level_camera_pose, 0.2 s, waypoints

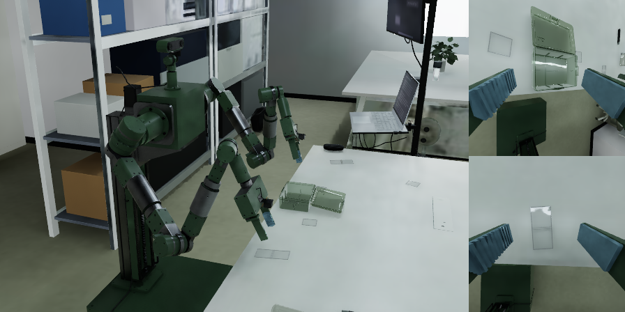R 100 726 1334, 41 90 -12, -29 0 -96, 86. L 250 671 1821, 22 82 -53, -26 -47 -84, 86. Base. Camera 822, 0 34 94, 100 0 0
R525681584541590488471500404086 L562668705522582447474453416086 B500500500

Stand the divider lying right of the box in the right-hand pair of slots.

B510501500
